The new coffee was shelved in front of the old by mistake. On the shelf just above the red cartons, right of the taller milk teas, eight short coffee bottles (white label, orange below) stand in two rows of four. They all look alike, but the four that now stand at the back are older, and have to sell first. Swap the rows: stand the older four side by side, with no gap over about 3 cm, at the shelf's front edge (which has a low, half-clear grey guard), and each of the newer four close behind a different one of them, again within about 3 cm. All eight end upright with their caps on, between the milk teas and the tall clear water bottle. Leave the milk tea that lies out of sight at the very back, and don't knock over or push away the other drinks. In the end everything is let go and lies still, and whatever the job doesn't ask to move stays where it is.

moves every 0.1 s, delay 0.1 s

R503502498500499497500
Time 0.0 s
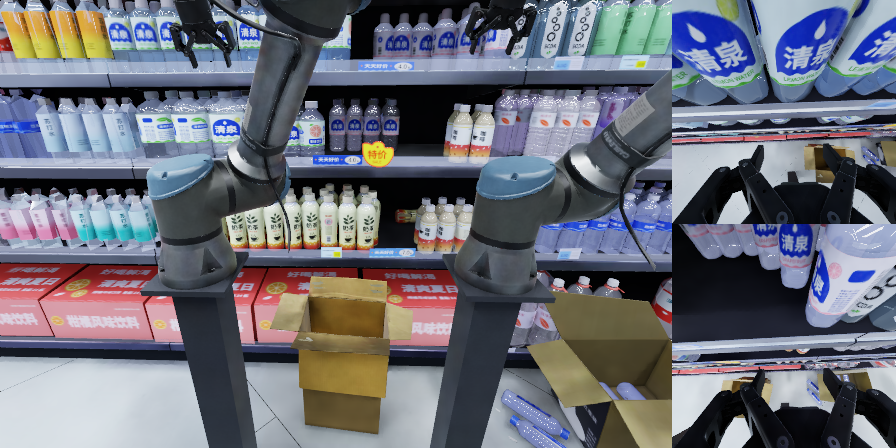C523 R599479485502586550600501494087 L418486490504589545600498495087

R505504497499499494500
R512507493499497485500
R517508491499496479500
R526507489500493470500
R531505490500492465500
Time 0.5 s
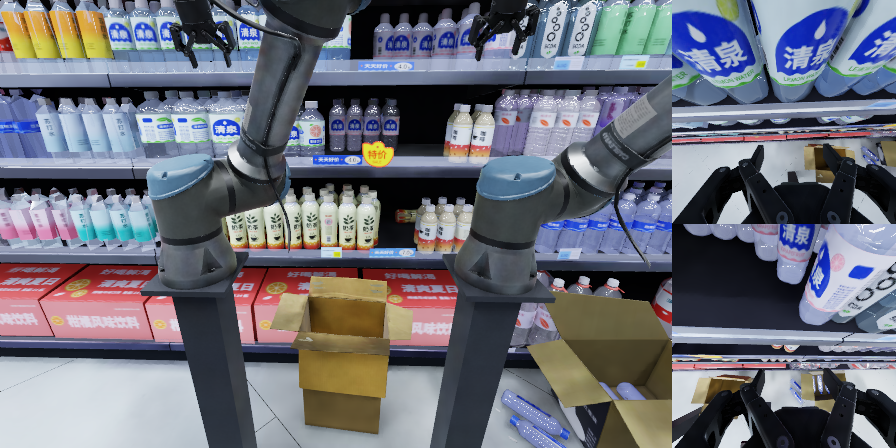C523 R605482483518585549598481498087 L418486490504589545600498495087

R533504491501490460500
R532504493502490460500
R530506496503489460500
R529508497503490461500
R527511499504490462500
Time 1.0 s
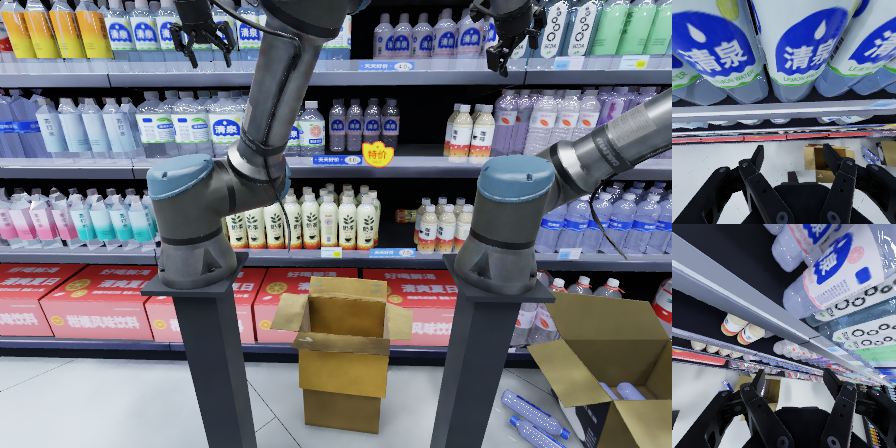C523 R619484479556560556567427511087 L418486490504589545600498495087

R527512500504490462500
R527512501504489461500
R527511502503489461500
R523510502501487461500
R521509501498487460500
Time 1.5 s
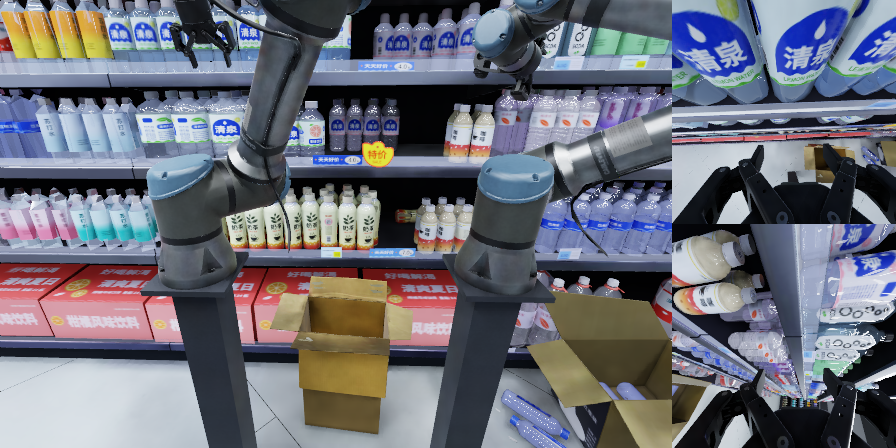C523 R632489479570516569509401514087 L418486490504589545600498495087

R515512499493485460500
R511517498488486461500
R504528498480484465493
R502536496476485467493
R497548494471484472487
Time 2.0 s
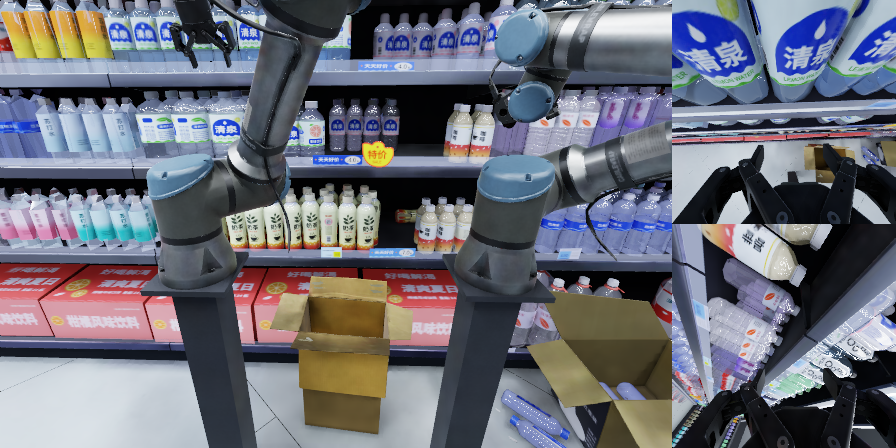C523 R637498478552492585447419525084 L418486490504589545600498495087

R495555493470485475493
R492560495470484480487
R491560496472484483493
R490558501476484487487
R488554506480484488493
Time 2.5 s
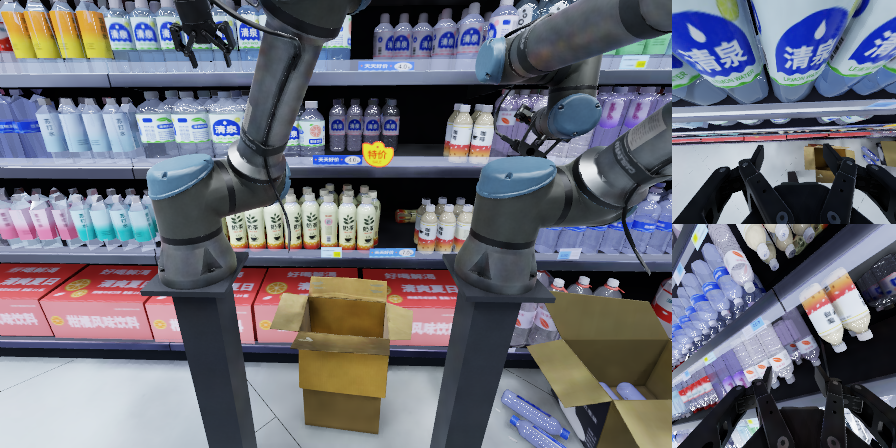C523 R634523476530520593417458536067 L418486490504589545600498495087

R489553513485484489487
R489553517488484489493
R488554521492486489487
R486555521493487488493
R484551519495489489493
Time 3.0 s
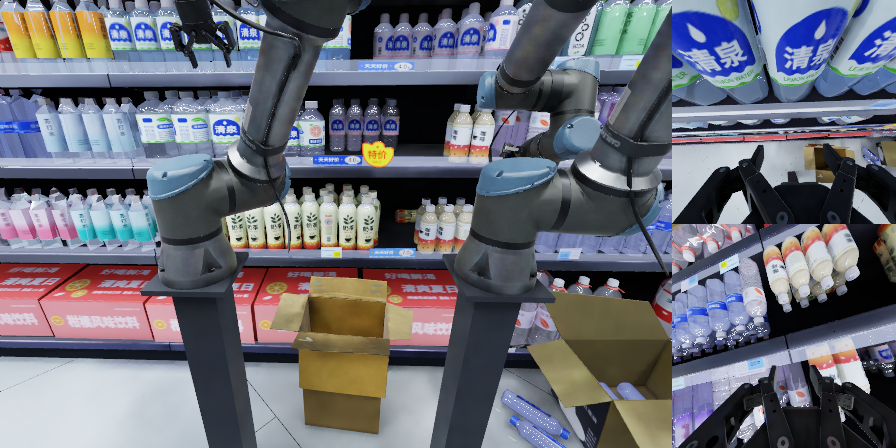C523 R629548483513536592404481521050 L418486490504589545600498495087

R484547517496490490500
R484540513498492492500
R485535510498493492500
R487527507498495494500
R490522505498496495500
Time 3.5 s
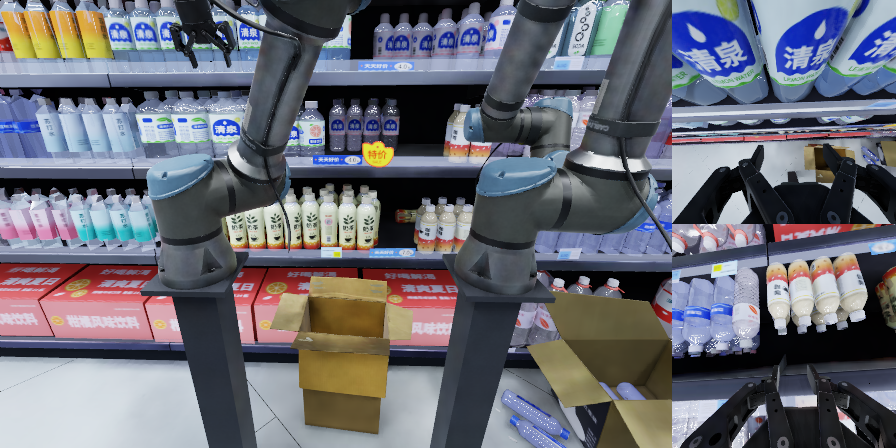C523 R622567490505540592400496508046 L418486490504589545600498495087

R494514503499497497500
R495509501500498497500
R497504501
R499502500
hold
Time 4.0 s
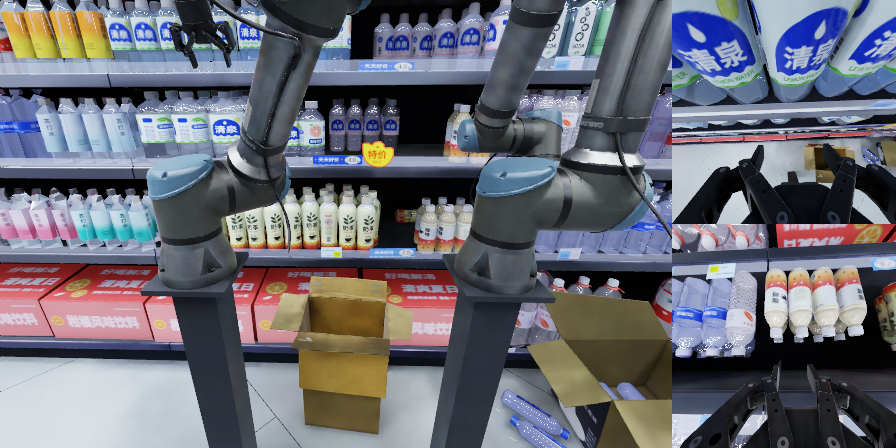C523 R619572491504540591400500504046 L418486490504589545600498495087

hold
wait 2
R495501502500499500500
R491503503500498500500
R479508505501495500500
R470512505501494501500
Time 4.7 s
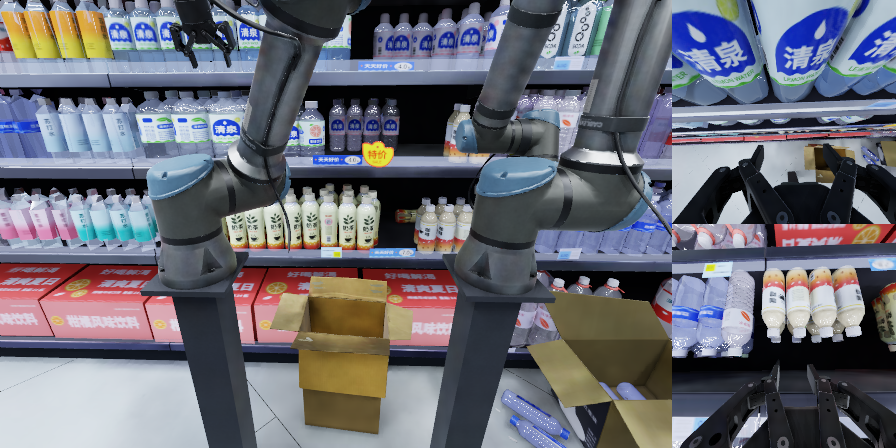C523 R617573492502540592400501502046 L418486490504589545600498495087

R459516508501492501500
R456518509501491500500
R454519509502490500500
R455518509502491500500
R460516508501492501500
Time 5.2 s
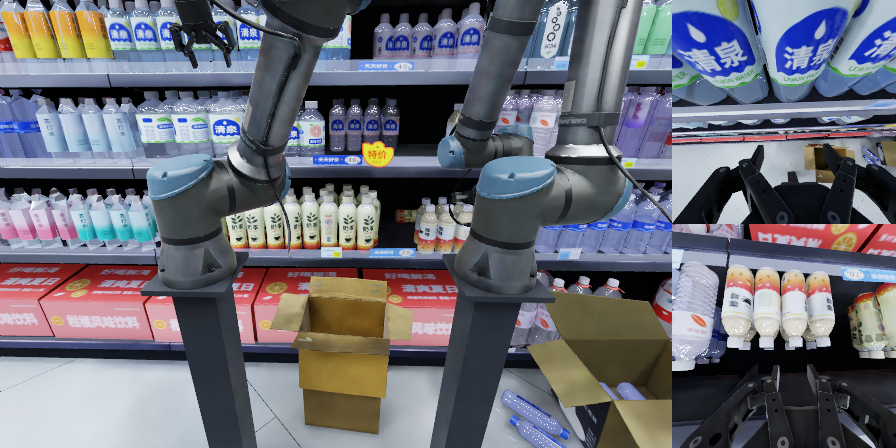C523 R599580496490537592401500489046 L418486490504589545600498495087

R464514507501493500500
R473511505501494500500
R477509504501495500500
R486507502
R489504502
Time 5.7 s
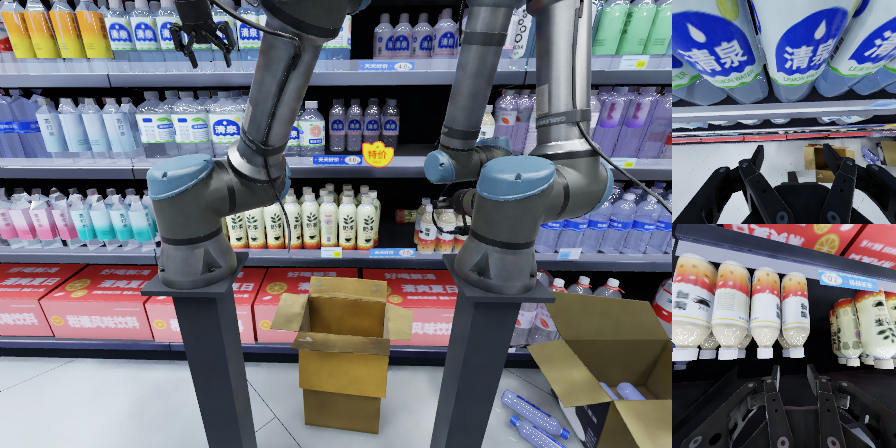C523 R585585499480536591402500479046 L418486490504589545600498495087

R496502501
hold
hold
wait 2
R498504507
R496507515
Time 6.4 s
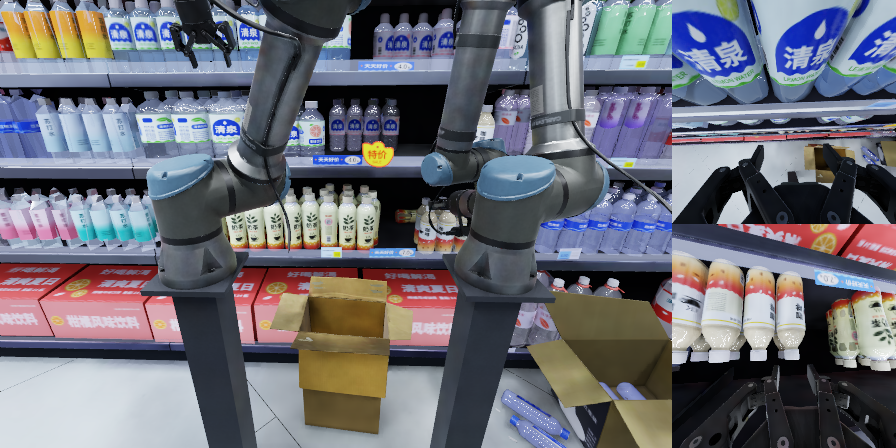C523 R583586500480536591402500478046 L418486490504589545600498495087

R494509523
R494509524
R496508519
R497506513
R499502506500499500460
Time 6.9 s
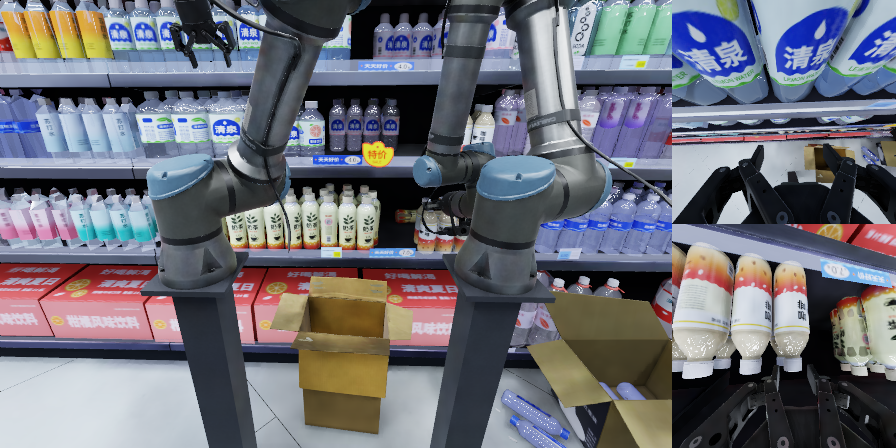C523 R581590508480536591402500478046 L418486490504589545600498495087

R499500503500499500460
R500497500500500500460
R500494501500500500471
R500494501500500500471
R500496501500500500471
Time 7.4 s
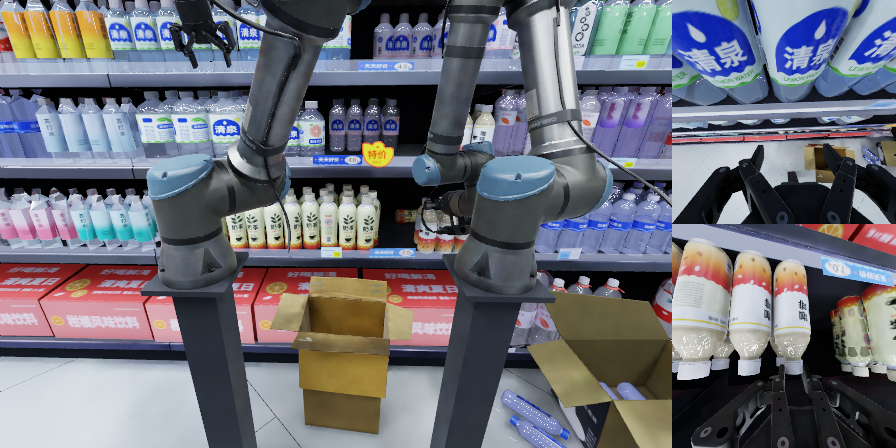C523 R581590509479536591402500478029 L418486490504589545600498495087

hold
hold
hold
hold
R494500501
R489500502
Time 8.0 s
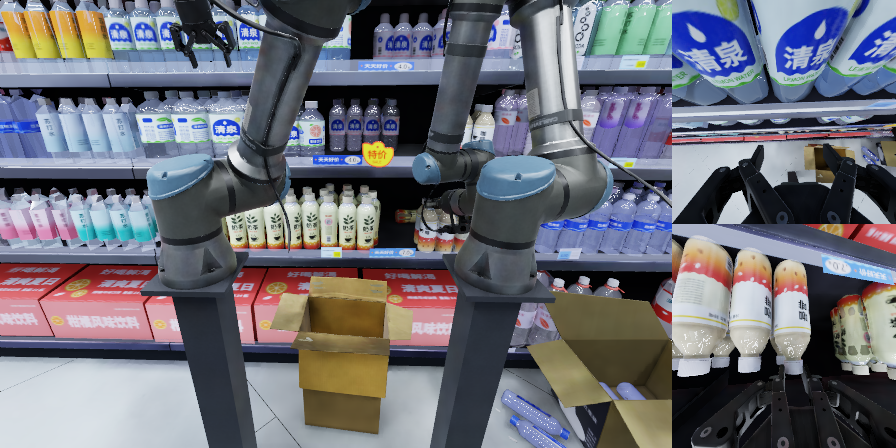C523 R581589509480536591402500478029 L418486490504589545600498495087

R476500506500498500490
R469500509
R466500519500497500490
R470501525
R481501532500498500490
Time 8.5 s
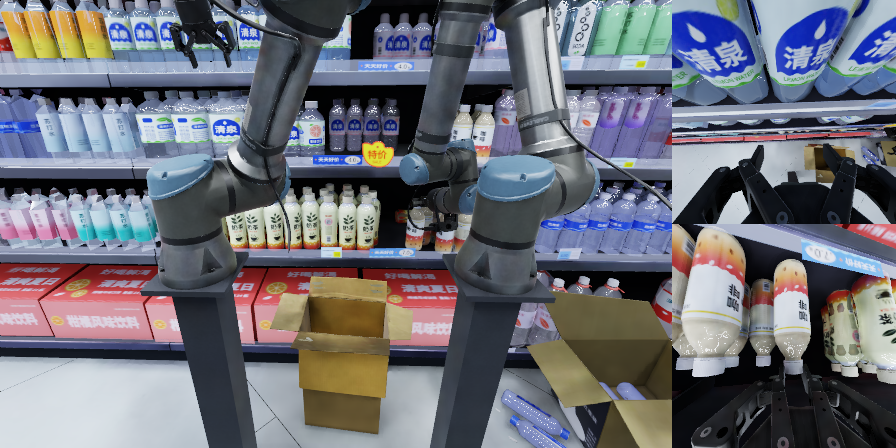C523 R569589514477536590403500475029 L418486490504589545600498495087

R489501533
R498500530500498500490
R499500524
R500501516
R499502513
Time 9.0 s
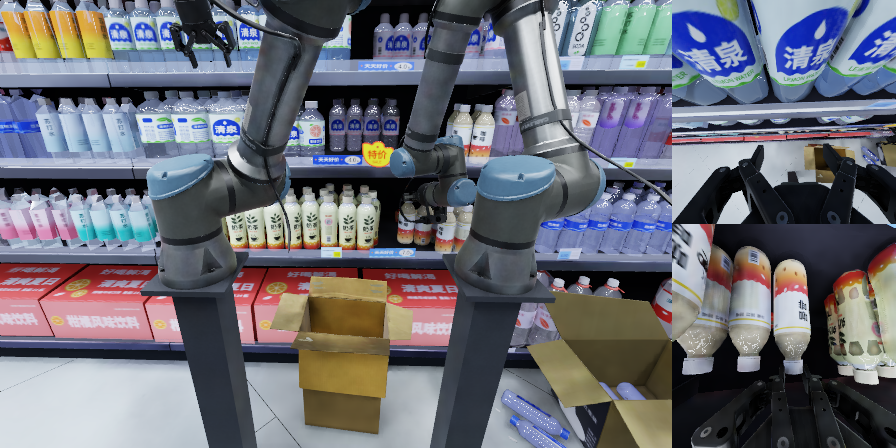C523 R565589527475536590404500473029 L418486490504589545600498495087

R500504507
R500506503
R500505500500500500518
R500503500500500500518
R500501500500500500518
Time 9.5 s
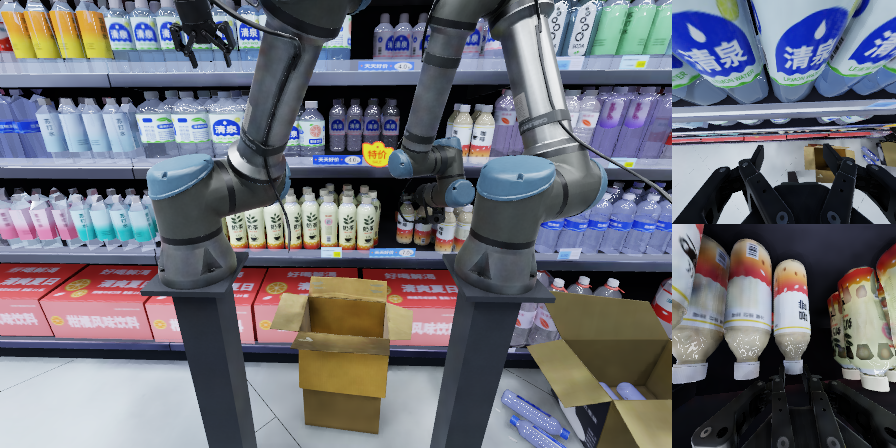C523 R565590530475536590404500473031 L418486490504589545600498495087

R500501500500500500512
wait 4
R504497498
R507493495
R519489487499500499500
R528488482498500499500
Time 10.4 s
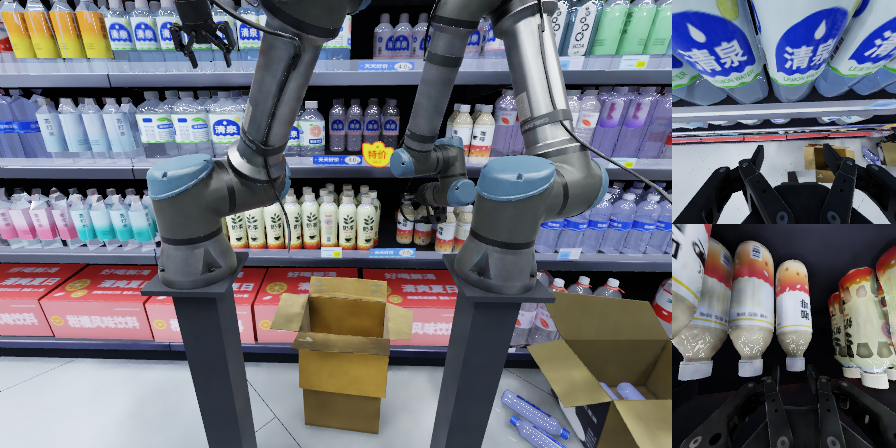C523 R567589528475536590404500473046 L418486490504589545600498495087

R536490478497500499500
R535493478
R529496481498500499500
R524499484
R515501491
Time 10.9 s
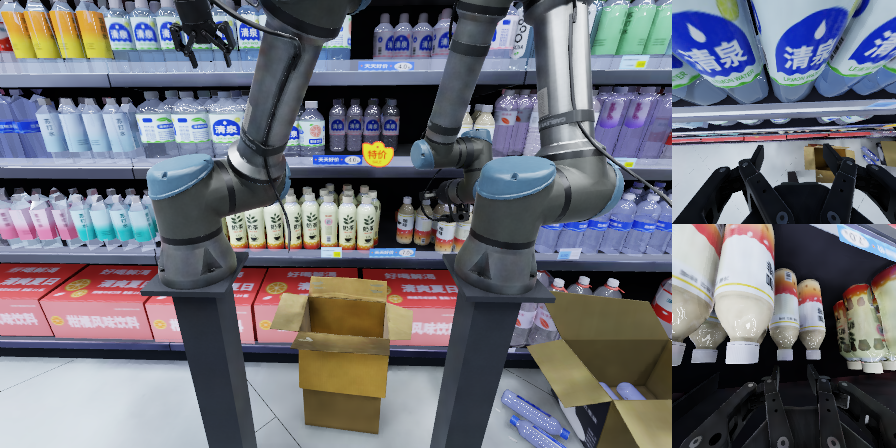C523 R581586519475540588404500473046 L418486490504589545600498495087

R510503494
R503502498
R502502498
hold
hold
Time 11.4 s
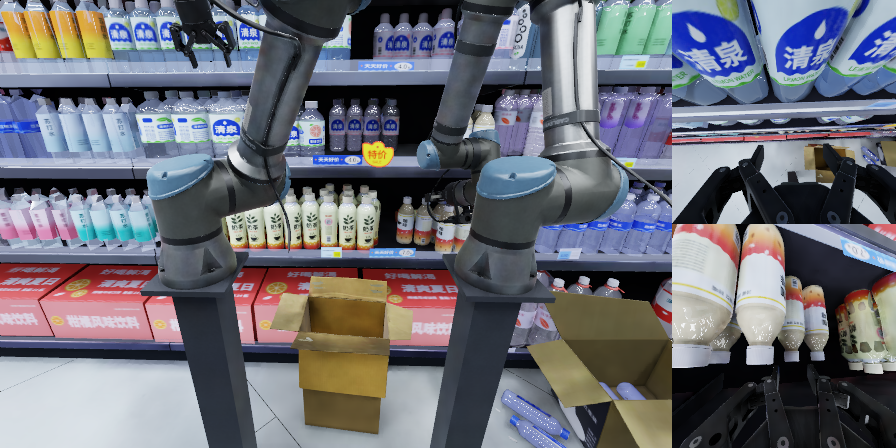C523 R584587517475540588404500473046 L418486490504589545600498495087

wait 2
R498503507
R495507515
R493510523
R492511525
R494508520
R496505514
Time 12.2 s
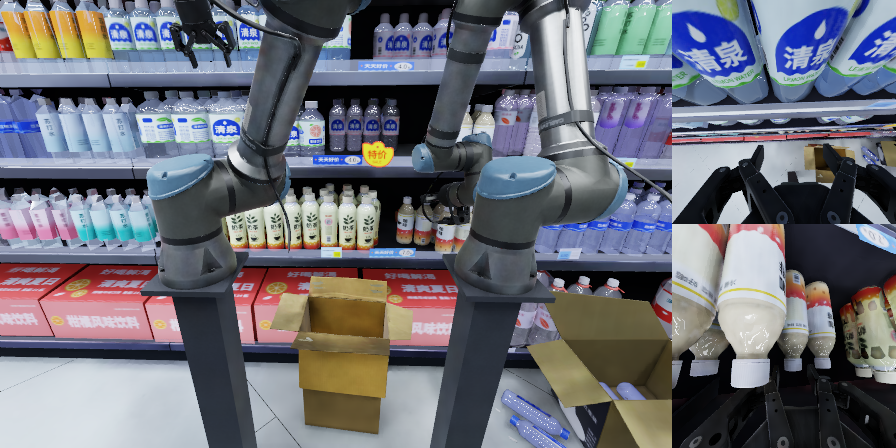C523 R582591524475540588404500473046 L418486490504589545600498495087

R498502506499500500460
R499500503499500500460
R499497501500500500460
R499493501501500500471
R499493501501500500471
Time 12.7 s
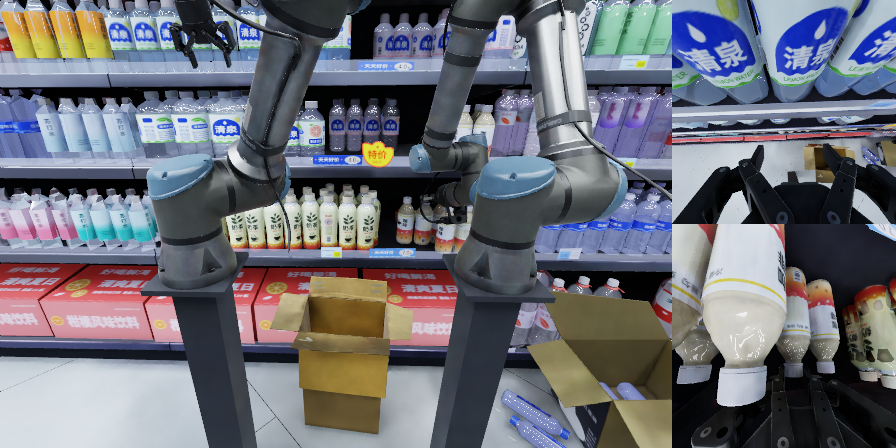C523 R582591527475541588404500473029 L418486490504589545600498495087

R500496501500500500471
hold
R500498501
R499498501
R499498501
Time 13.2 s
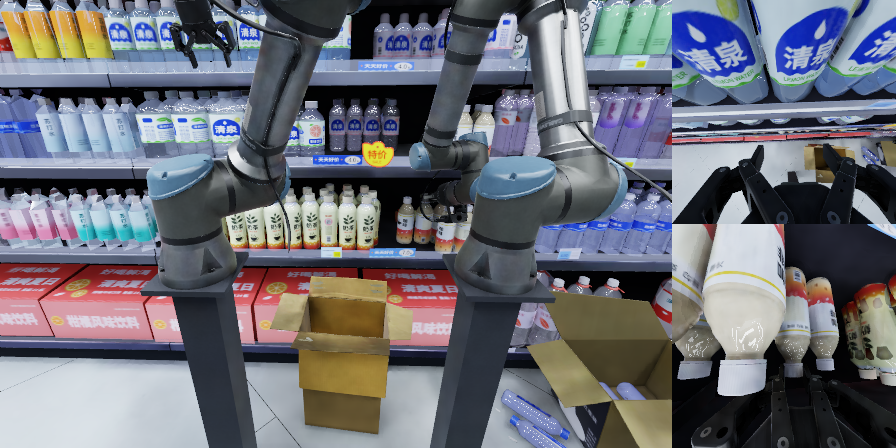C523 R582590527475541588404500473029 L418486490504589545600498495087

hold
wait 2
R499500496
R498500492
R495500480
R492500473
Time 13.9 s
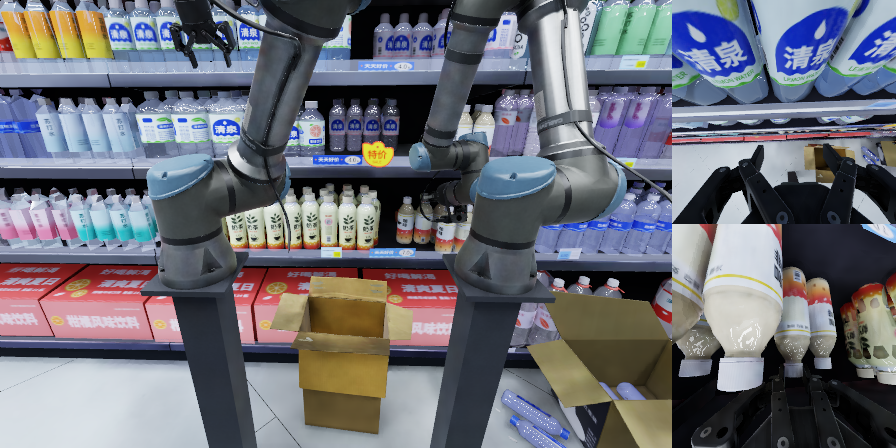C523 R581590525475541588404500473029 L418486490504589545600498495087

R484500469
R478500472
R474500478
R474500483
R478500489
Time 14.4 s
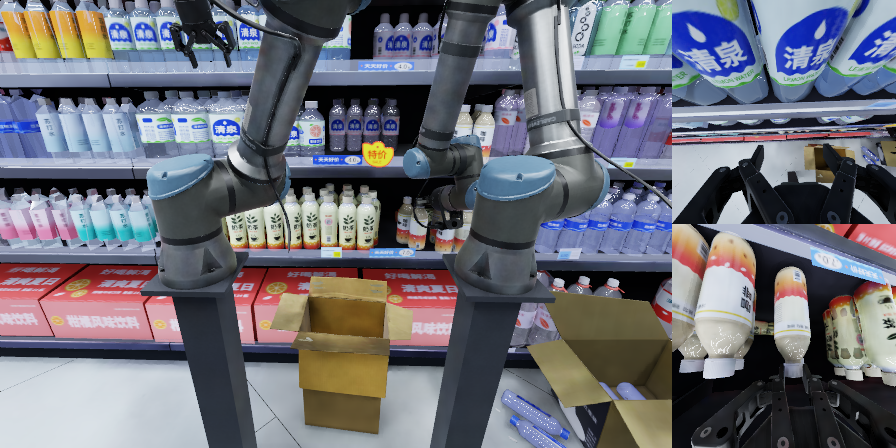C523 R572590513475541588404500473029 L418486490504589545600498495087

R481500491
R488501495
R491502496
R497504498
R499507498
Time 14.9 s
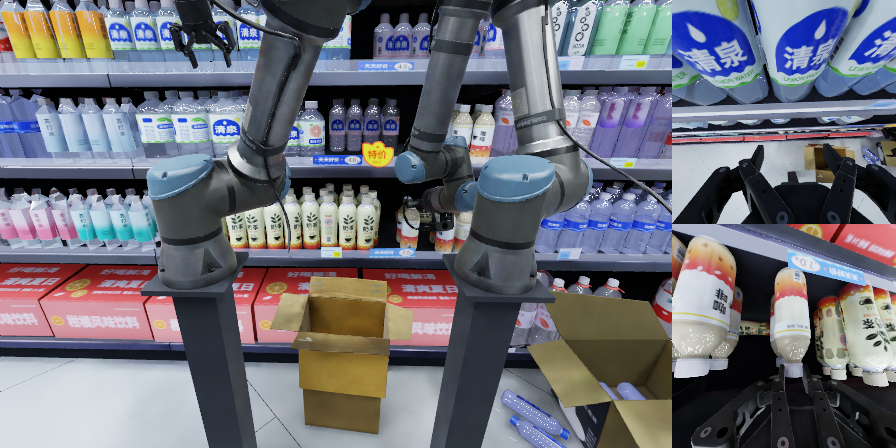C523 R565590510475540588404500473029 L418486490504589545600498495087

R501506499500500500518
R501504499500500500518
R501502499499500500518
R501502499499500500512
hold
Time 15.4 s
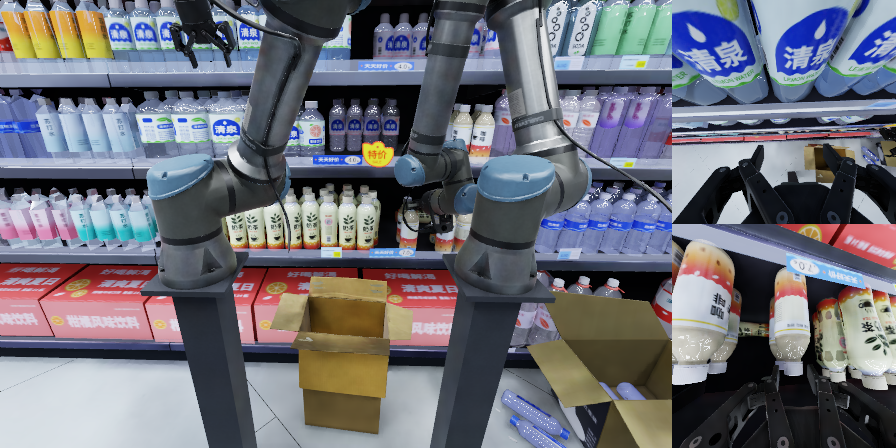C523 R565591510475540588404500473046 L418486490504589545600498495087

hold
hold
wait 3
R503497495
R506493491
R520489484
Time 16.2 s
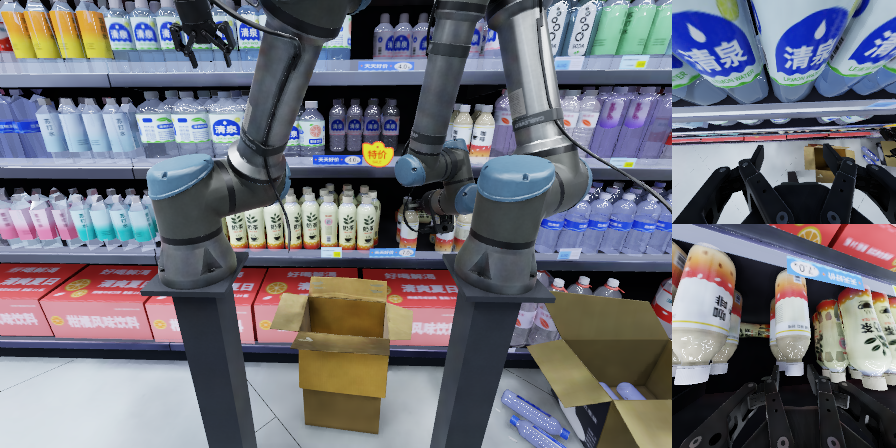C523 R566591509475541588404500473046 L418486490504589545600498495087

R531487481500501500500
R546490482500502500500
R550493486501503500500
R552498490
R547499492500502500500
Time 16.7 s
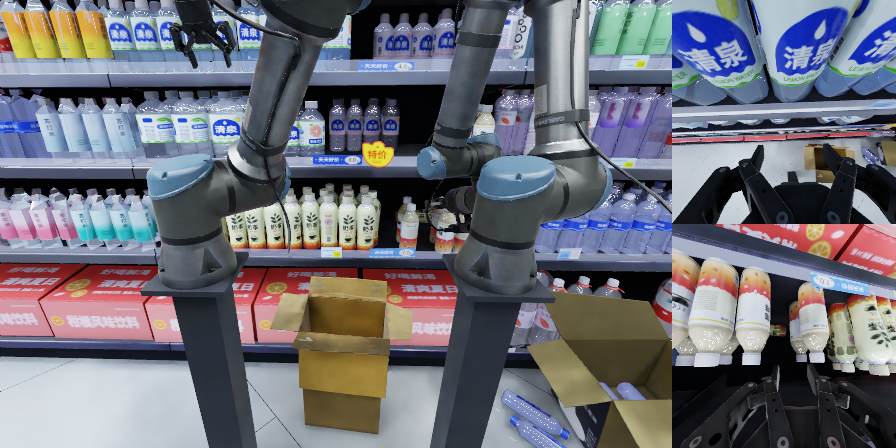C523 R583587501477541589403500475046 L418486490504589545600498495087

R538500496
R531500498500502500500
R520501499
R514501500
R506500501
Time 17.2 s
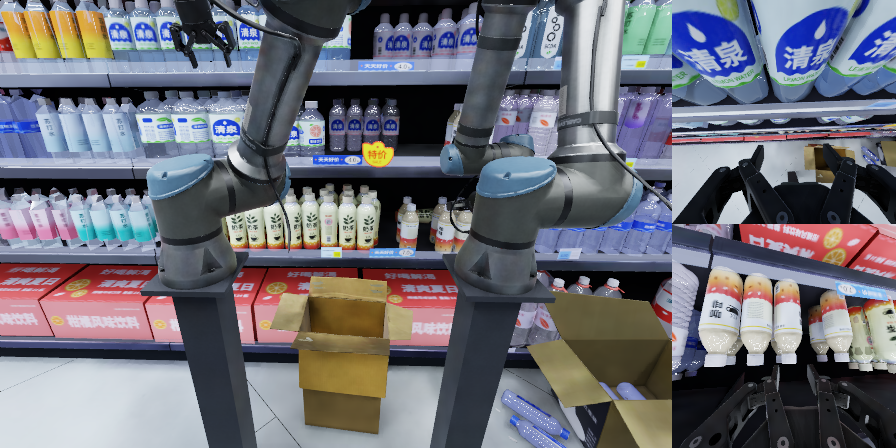C523 R598588499480541589402500478046 L418486490504589545600498495087

R503499501
hold
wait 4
R498503509
R496506516
R494510523
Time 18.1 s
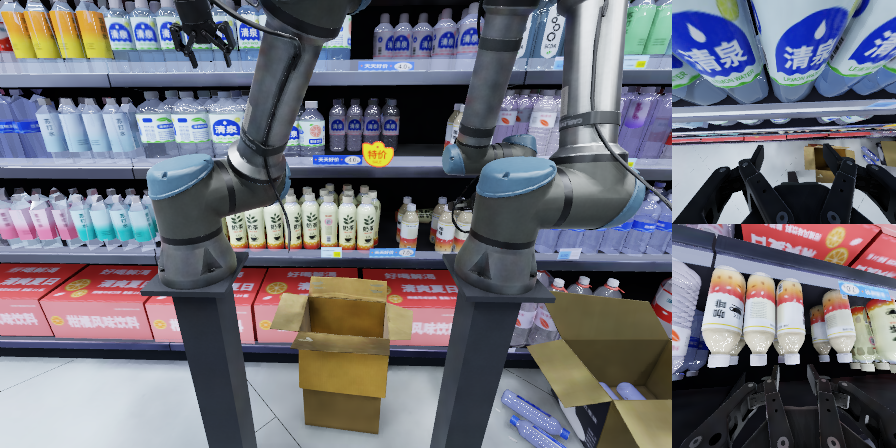C523 R599588501480541589403500478046 L418486490504589545600498495087

R494511524
R495510519
R497507513
R498503505500500500460
R499501503500500500460
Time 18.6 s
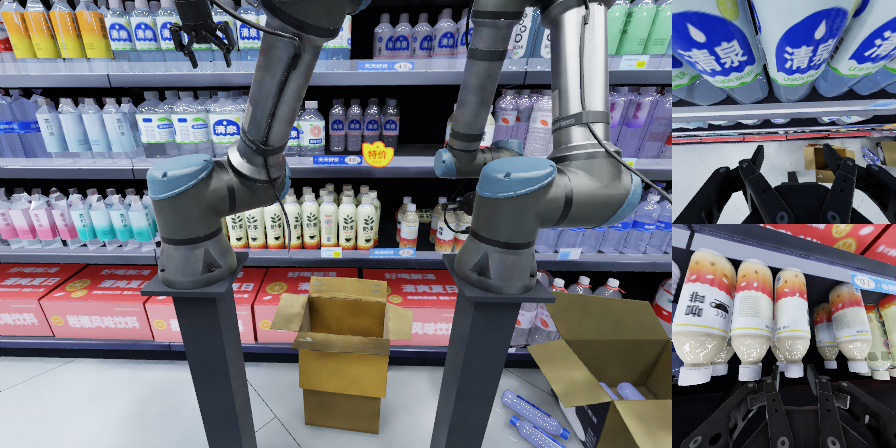C523 R597592509480541589403500478046 L418486490504589545600498495087

R499497500500500500460
R500495499500500500470
R500495500500500500471
R500498500500500500471
hold
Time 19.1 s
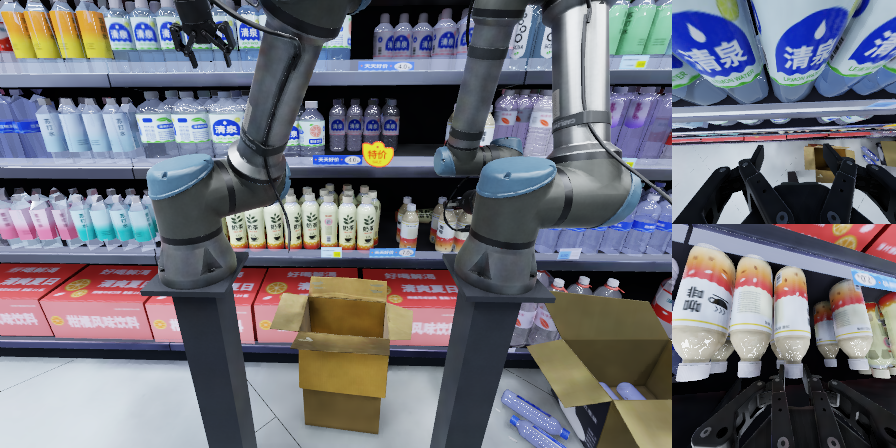C523 R597591509480541589403500478029 L418486490504589545600498495087

hold
hold
R496499502
R491499504
R481500509
R473501511
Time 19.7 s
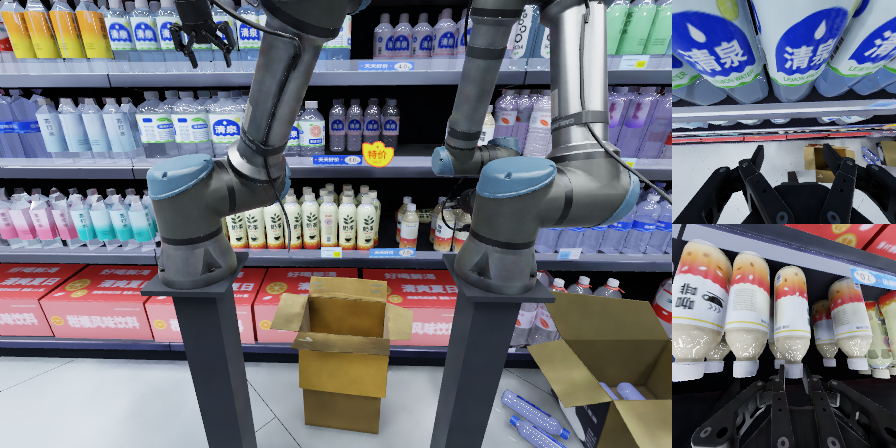C523 R595590510480540589403500478029 L418486490504589545600498495087

R469501517
R469501520
R477501525
R483501526
R492501524
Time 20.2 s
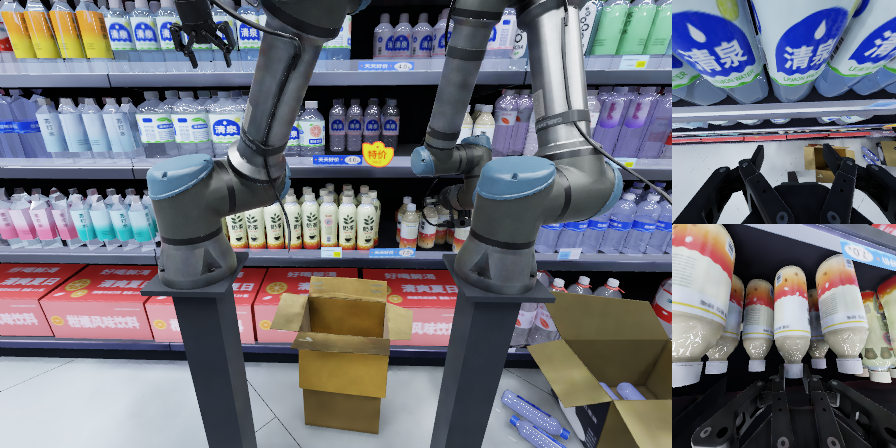C523 R583590519480540589403500478029 L418486490504589545600498495087

R495501520
R499501513
R499502509
R500505504
R500507502
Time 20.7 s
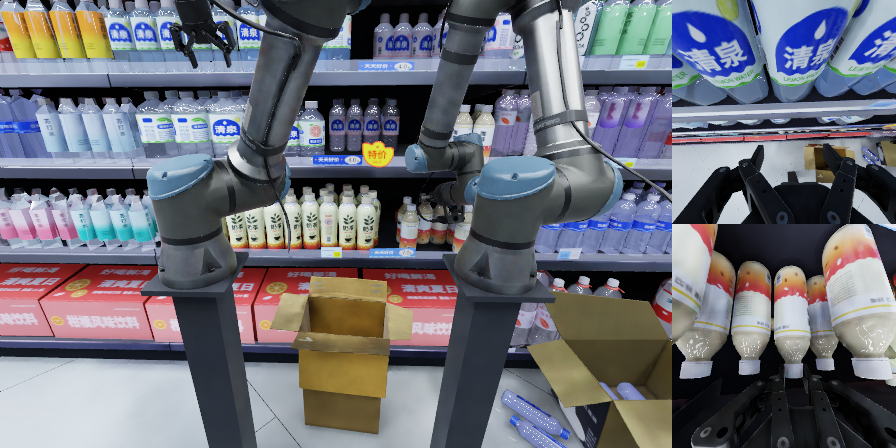C523 R581591527480540589403500478029 L418486490504589545600498495087

R500505500500500500518
R500503500500500500518
R500501499500500500518
R500502499499500500512
hold
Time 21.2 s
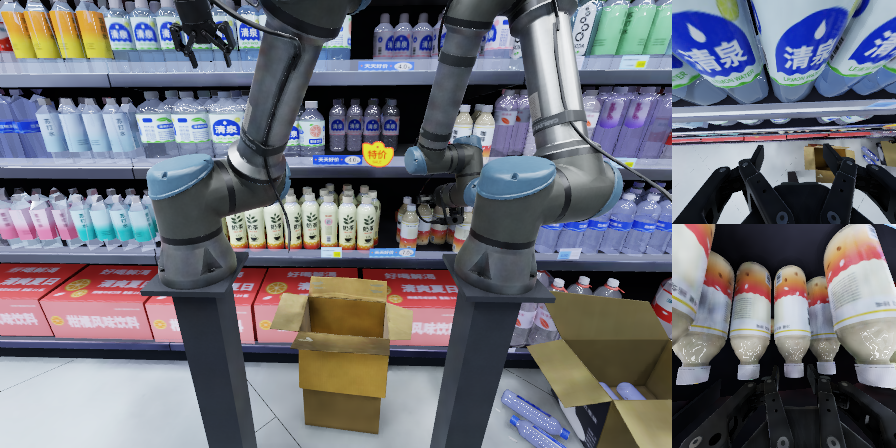C523 R581592527480540589403500478047 L418486490504589545600498495087

hold
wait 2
R502498496
R503497492
R512493484500504500500
R519491480500508499500
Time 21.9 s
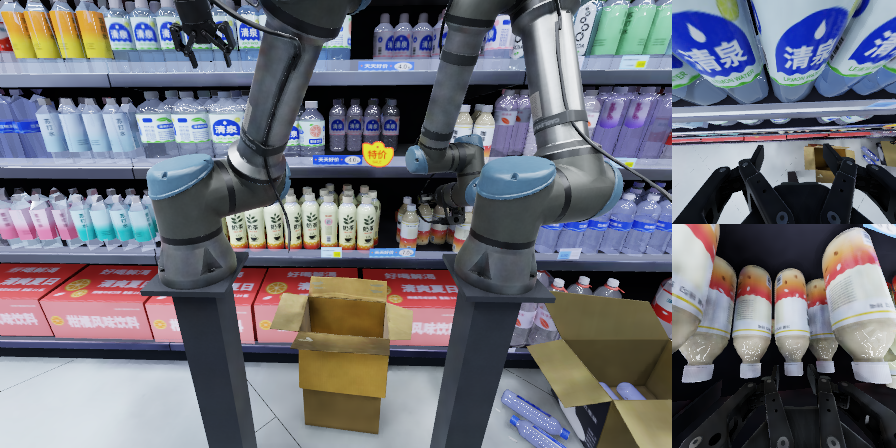C523 R582591525480541589402500478047 L418486490504589545600498495087

R528490482500513500500
R530492487500515500500
R528495492500514500500
R524497495500512499500
R516499498500508500500
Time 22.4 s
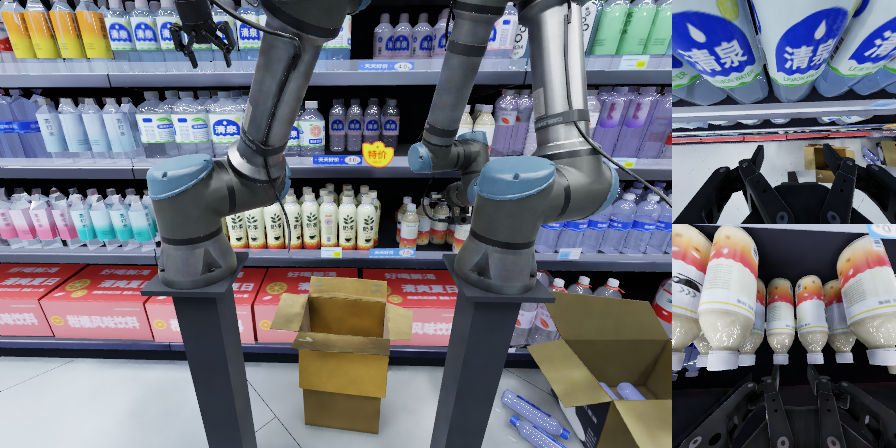C523 R594588519498541591400500498047 L418486490504589545600498495087

R511499499500505500500
R504500499
R502500500
hold
hold
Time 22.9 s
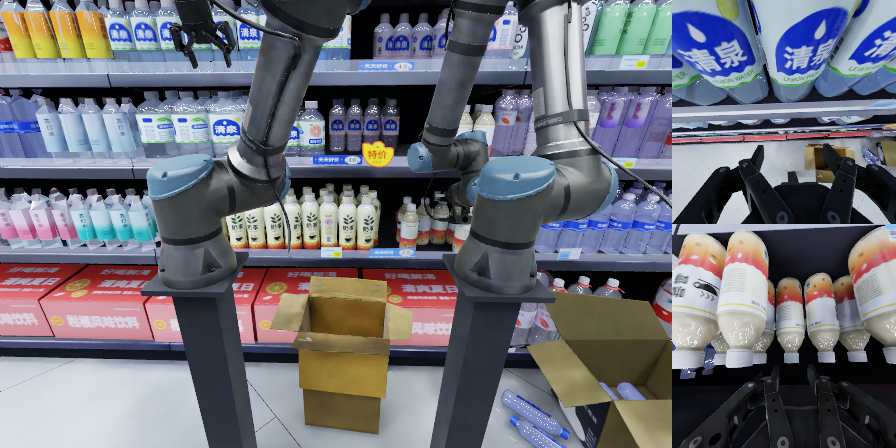C523 R597587518503540591400500504047 L418486490504589545600498495087

R501504508
R501507515
R501511523
R500511524
R501509520
R501506513
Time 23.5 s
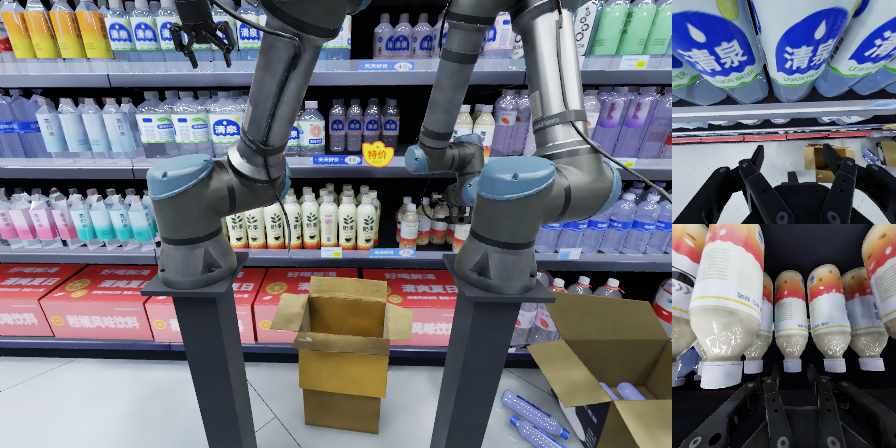C523 R597591526503540591400500504047 L418486490504589545600498495087

R501503505500500500460
R500502502500500500460
R500498500500500500460
R500495499499500500470
R500496499499500500471
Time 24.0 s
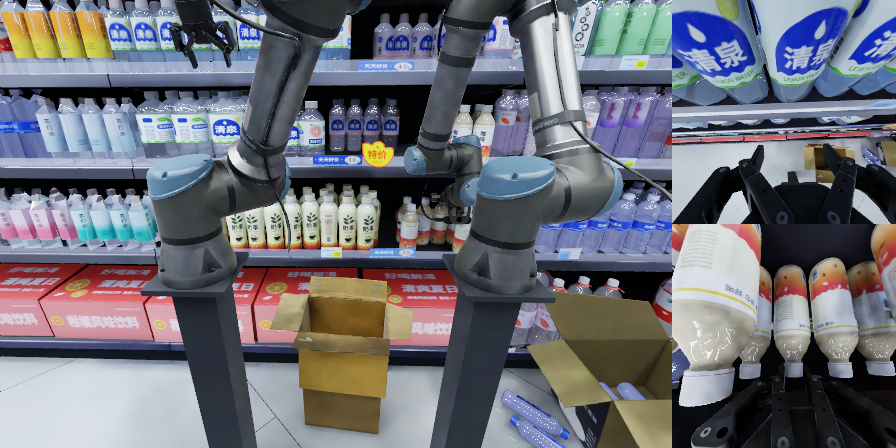C523 R598592529503540591400500504029 L418486490504589545600498495087

R500497501500500500471
hold
hold
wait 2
R500500495
R500500490
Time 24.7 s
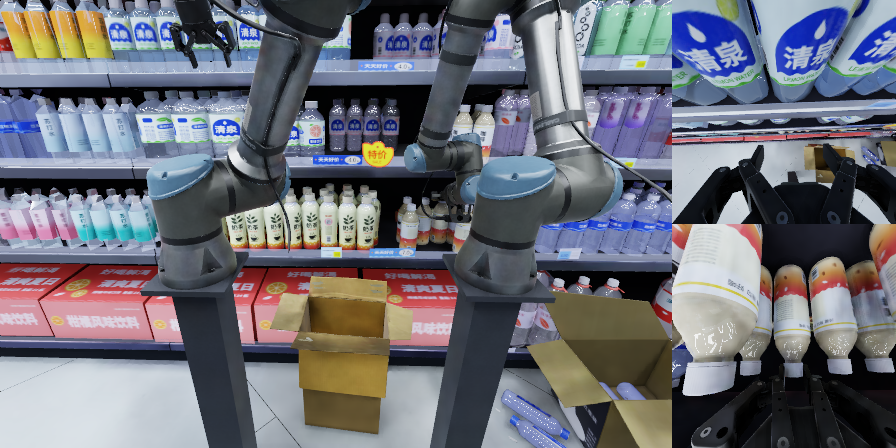C523 R598591529503541591400500504029 L418486490504589545600498495087

R498500476
R497499468
R489499463
R482499467
R473499475
